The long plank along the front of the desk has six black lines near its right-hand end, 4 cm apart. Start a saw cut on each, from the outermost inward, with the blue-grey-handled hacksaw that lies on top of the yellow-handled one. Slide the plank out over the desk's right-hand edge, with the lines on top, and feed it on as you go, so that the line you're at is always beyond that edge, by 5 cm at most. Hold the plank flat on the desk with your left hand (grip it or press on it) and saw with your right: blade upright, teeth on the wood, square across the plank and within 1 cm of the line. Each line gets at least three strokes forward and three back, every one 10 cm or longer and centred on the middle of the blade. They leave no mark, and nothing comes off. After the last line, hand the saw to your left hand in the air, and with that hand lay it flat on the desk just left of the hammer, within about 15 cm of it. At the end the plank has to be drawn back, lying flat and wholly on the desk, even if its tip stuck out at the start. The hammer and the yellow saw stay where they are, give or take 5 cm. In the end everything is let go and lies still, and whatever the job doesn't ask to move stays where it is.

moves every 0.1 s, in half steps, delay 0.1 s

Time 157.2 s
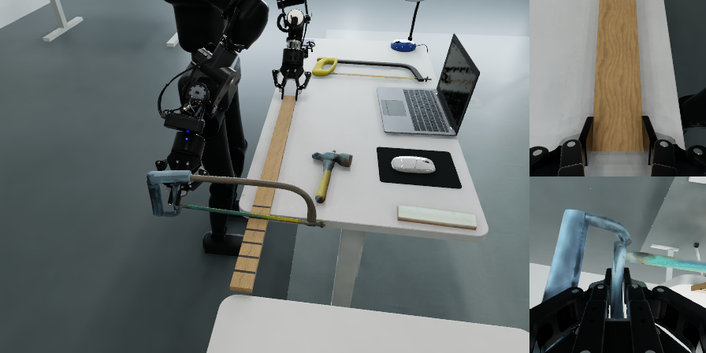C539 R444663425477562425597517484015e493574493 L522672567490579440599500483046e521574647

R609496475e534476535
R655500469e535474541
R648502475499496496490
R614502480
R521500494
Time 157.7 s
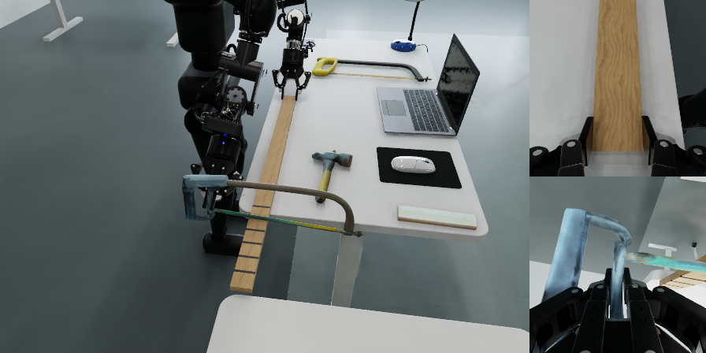C539 R468663421475561425597519482015e498570498 L522672567489579440599500483046e521574647

R460498505
R379494519
R335490522499504504490
R345486521497506507490
R378484513497504507490
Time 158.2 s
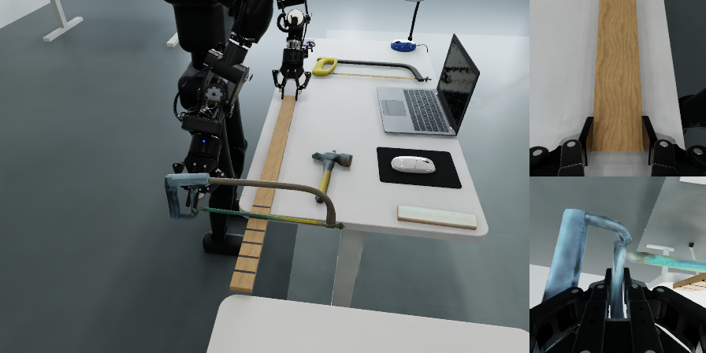C539 R453663424478562425598516485014e496572495 L522672567490579440599500483046e521574647

R469490499 Le495508507
R531490489 Le493508507
R611496475
R655500469
R646502473499496496490
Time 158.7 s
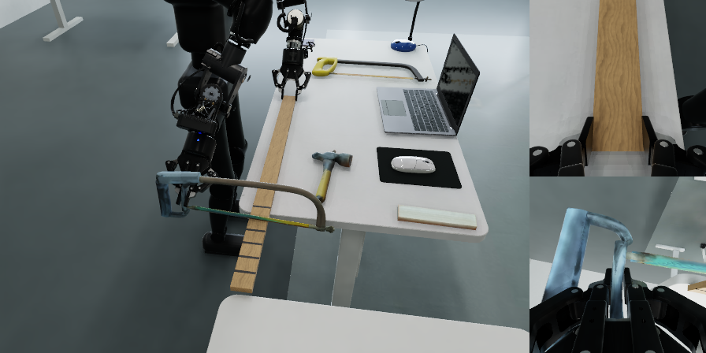C539 R455662423473561425596520482015e496572495 L522672567489579439599500483046e521575648

R612502479
R521500494
R461498507
R379494519
R335490522499504504490
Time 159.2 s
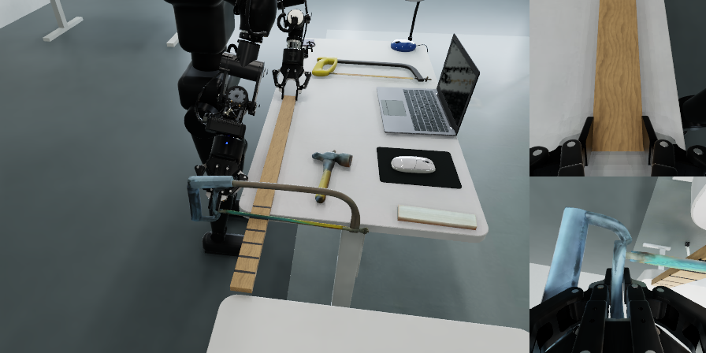C539 R465664422480562425598515486014e497571497 L522672567490579439599500483046e521575648

R345486521497506507490
R379486515497506507490
R438482505 L500494500
R469476497 L500488500
R513472492 L500490500
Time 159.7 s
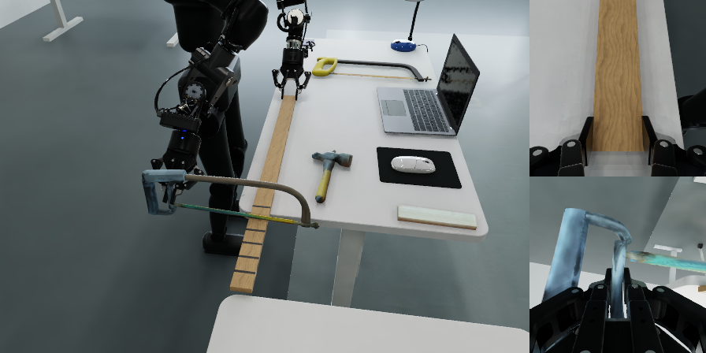C539 R442662426476562425597518484014e493575492 L522672567489579440599500483046e521575648

R536470488e526478524 L502492498
R580480480e534474535 L500496486
R608490477 L498496474
R625496474 L493496457
R620494475 L489496445
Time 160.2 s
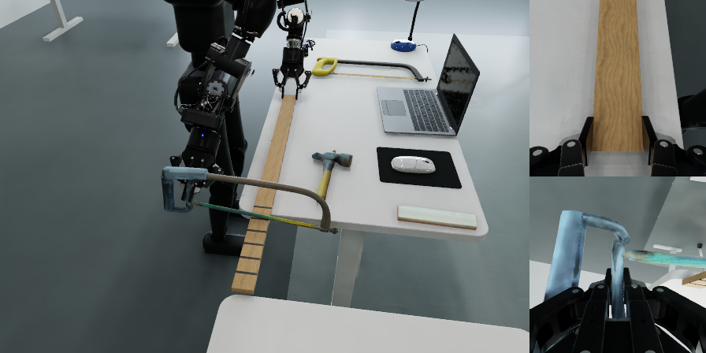C539 R457659424474562426597519483014e498570497 L522671566490580440599500484046e521574647

R590492478 L487496449
R564492483 L487496460e490516479
R524494488 L489498473e490516490
R508496490e496498490 L487504484
R497504492e494504487 L490506490
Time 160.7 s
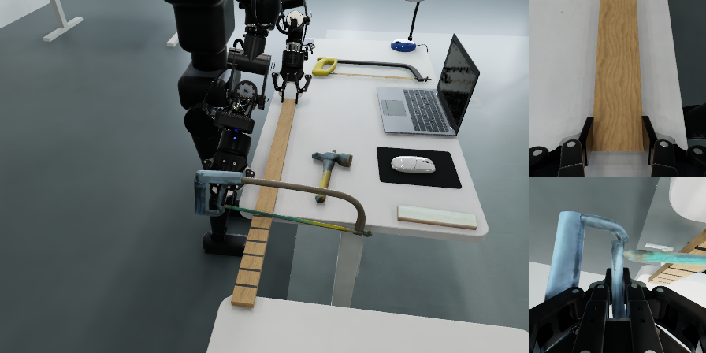C539 R474660422476562425597518484014e501568501 L521672559491579440599499484046e520577643

R494510491 L490502490
R495512493 L490500490
R497508494 L490500490
R497504496 L492500489
L492500489
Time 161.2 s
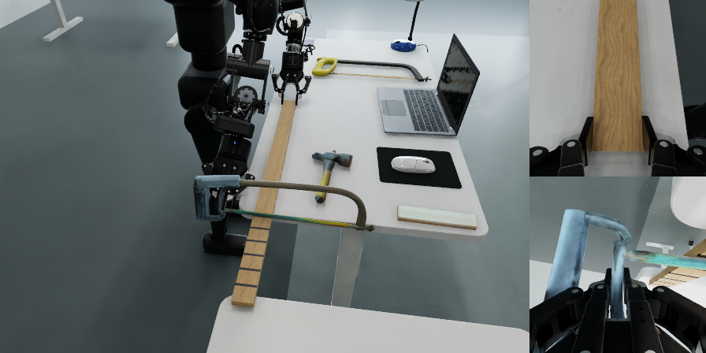C539 R473663420475561424597518483015e499570499 L521673558490579440599500484046e519578643

L490498490
L490498490
L490498490
L490498490
L490498490
L490498490
R470500505 L490498490
R441500512 L490498490
R382496520496502503490 L490498490
R340494524495504505490 L490498492
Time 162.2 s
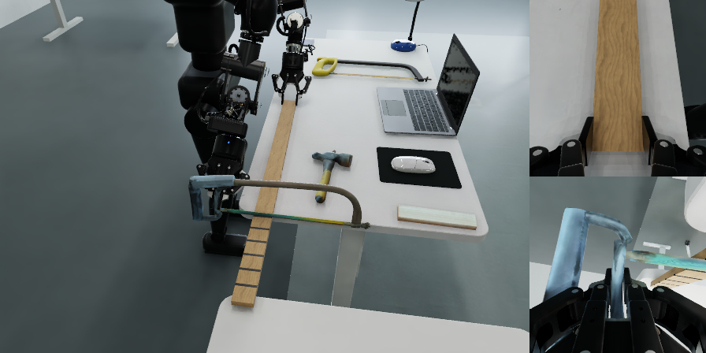C539 R466663423480561423598515486014e498571498 L521673558490579440599500484046e519578642

R350492522497506507490 L490498492
R387488515497504507490 L490498492
R473488499 L490498492
R532490488497504505490e519494527 L490498492
R611494475e535478541 L490500492
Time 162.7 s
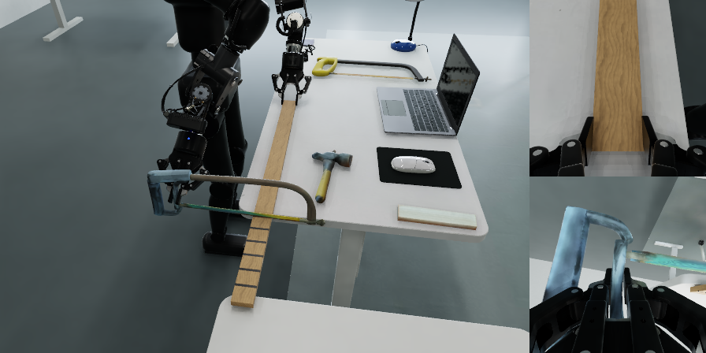C539 R446663426475559424597518482015e494575494 L521673558490579440599500484046e519578642

R658498473 L490500492
R648500475499494496490 L491500493
R612500481499496496490 L493500493
R521498494 L493500495
R460498505 L493498495
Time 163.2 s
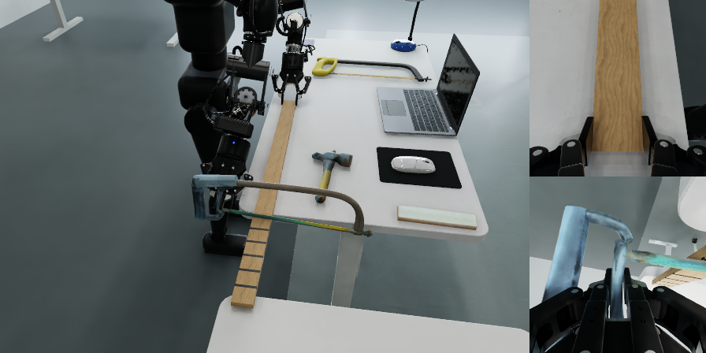C539 R473663421475559423597518483015e499572501 L521673558490579440599500484046e519578642

R379496519 L493498495
R335494522 L493498495
R345490521499506506490 L493498495
R380488513497504507490 L495498495
R469490497 L497500496
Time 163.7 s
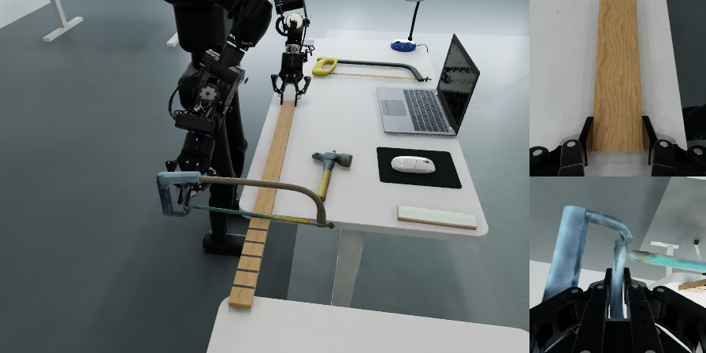C539 R449663426478560423597516484015e496575497 L521673558490579440599500483046e519578642

R532490488
R612494477
R657498471
R646500473499496496490
R612498481
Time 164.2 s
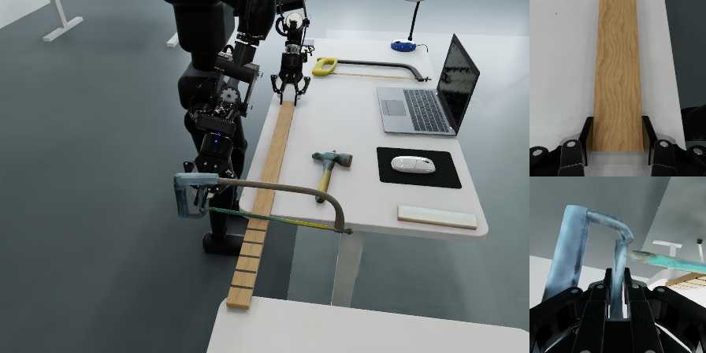C539 R469663422475559423597518482015e498572499 L520673557490579440599500483046e519578642

R521498494
R462500504
R381498518
R334494525
R343490521499506506490
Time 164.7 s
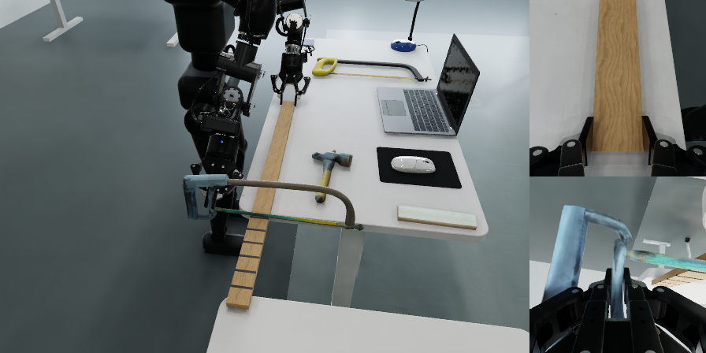C539 R459664424479560423598515485015e498573499 L520673557490579439599500483046e519578642

R378488513497504507490
R469490499
R531490489
R612494477
R657498469
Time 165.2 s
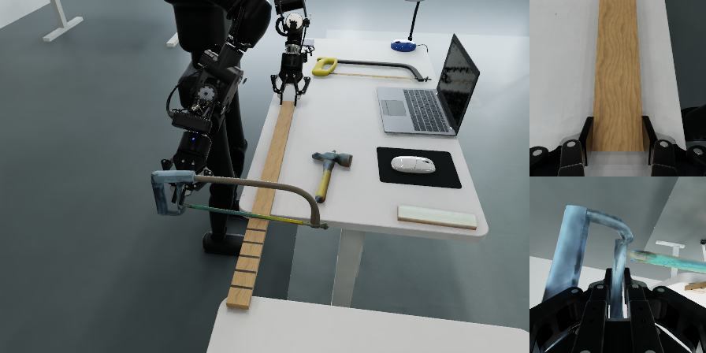C539 R450663425473559423596519481015e495575496 L520673557490579439599500483046e519578642

R648500475499496496490
R612498481
R522498496
R462500504
R381498518
